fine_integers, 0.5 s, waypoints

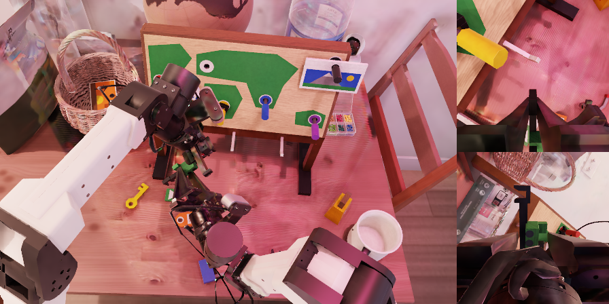R 367 66 154, 92 40 6, -27 50 83, 38. L 407 24 183, 20 -43 -88, -91 -41 0, 8. Camera 0 4 849, 52 -3 -85, -1 -100 3
36683,6557,15431,4496,15560,10930,3775,40672,2408,18347,23690,-15284,5926,791

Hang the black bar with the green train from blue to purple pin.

36549,6700,15167,4400,15619,10987,0,40668,2410,18337,23690,-15284,5921,0
